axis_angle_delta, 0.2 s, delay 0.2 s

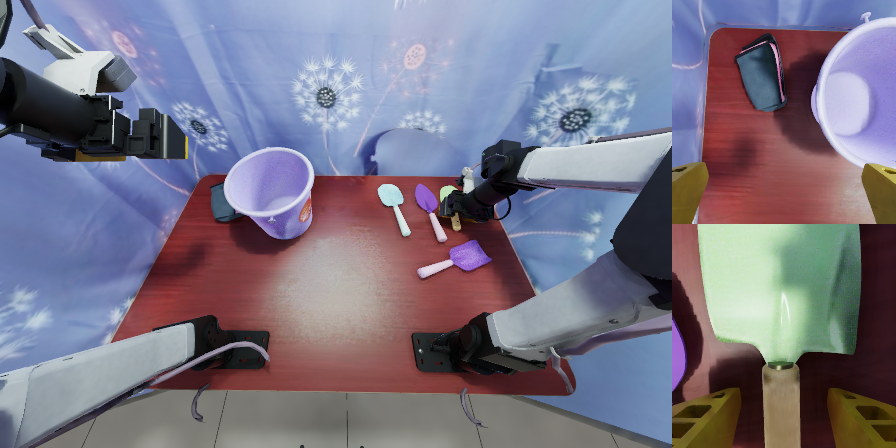R 346 -349 15, 22 -4 -97, -22 -98 -1, 51. L 271 307 302, 47 1 -88, 3 -100 1, 94. Camera 26 5 496, 51 1 -86, 1 -100 -1

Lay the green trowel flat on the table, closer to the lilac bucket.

right position: 0.0 0.1 -0.2; rotation: 0.03 0.15 0.99 1.0; gripper: 3.3
left position: 0.0 0.0 0.0
